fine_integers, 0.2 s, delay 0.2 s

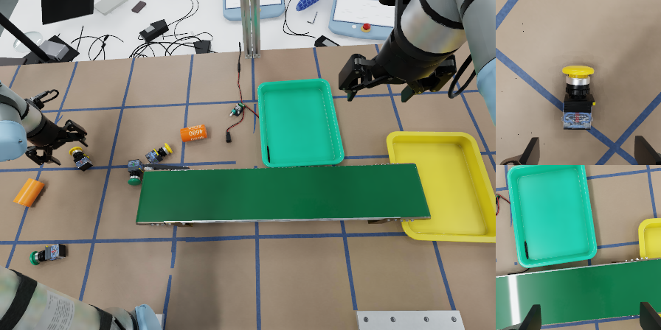R 489 -224 393, 19 -2 -98, -9 -100 1, 89. L 559 556 85, 0 0 -100, 65 -76 0, 88. Camera 184 -18 792, 41 5 -91, -1 -100 -6
48940,-22373,39263,31092,-1406,2997,8860,55868,55633,8506,29474,10802,40,8844

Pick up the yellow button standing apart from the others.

48941,-22373,39265,31092,-1406,2997,8860,55612,56264,7811,29401,10993,57,8843
